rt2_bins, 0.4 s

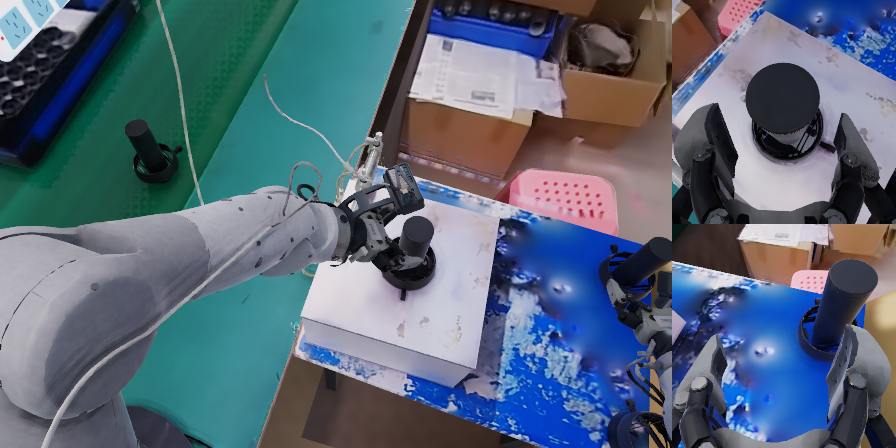R 561 -345 173, 92 22 -34, 23 -97 -1, 85. L 485 49 259, 48 -69 -55, -82 -57 0, 84. Camera 116 56 911, 48 15 -87, 30 -95 0

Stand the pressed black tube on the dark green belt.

0 128 128 128 128 128 128 83 133 120 122 128 128 128 82
